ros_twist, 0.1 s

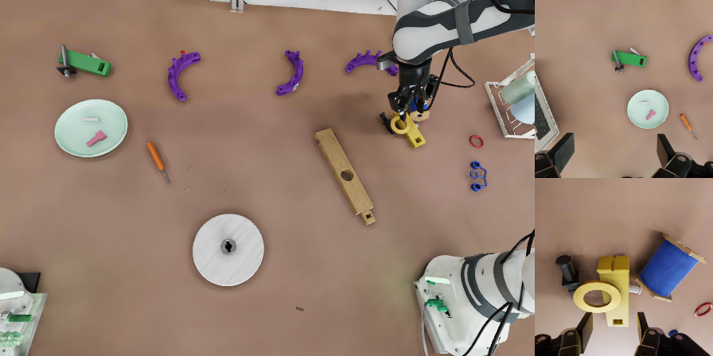R 476 -512 69, -36 -38 -85, 33 -90 27, 52. L 575 491 475, -7 1 -100, -8 -100 0, 88. Camera -3 7 706, 38 -11 -92, -4 -99 10

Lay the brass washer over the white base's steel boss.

right_twist: {linear: {x: -0.023, y: -0.021, z: -0.060}, angular: {x: -0.03, y: -0.01, z: 0.00}}
right_gripper: {position: 0.052}
left_twist: {linear: {x: 0.000, y: 0.000, z: 0.000}, angular: {x: 0.00, y: 0.00, z: 0.00}}
left_gripper: {position: 0.088}
